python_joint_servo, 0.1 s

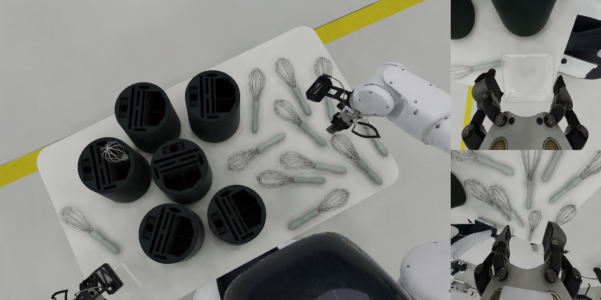R joints -39 -16 32 -98 -9 -4 72, 373 -373 171, 6 16 -98, 44 -89 -12, 68. L joints 47 2 -3 -106 62 -30 8, 226 350 117, 15 -53 -84, -96 -29 1, 106. Camera 225 34 1227, 19 -9 -98, -42 -91 0
right.servo_j([-0.675, -0.288, 0.552, -1.703, -0.158, -0.072, 1.254])
right.gripper.move(0.068)
left.servo_j([0.812, 0.038, -0.046, -1.848, 1.078, -0.529, 0.135])
left.gripper.move(0.106)

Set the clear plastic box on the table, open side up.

right.servo_j([-0.684, -0.310, 0.525, -1.693, -0.201, -0.009, 1.288])
left.servo_j([0.849, -0.008, -0.008, -1.797, 1.135, -0.471, 0.179])
left.gripper.move(0.078)
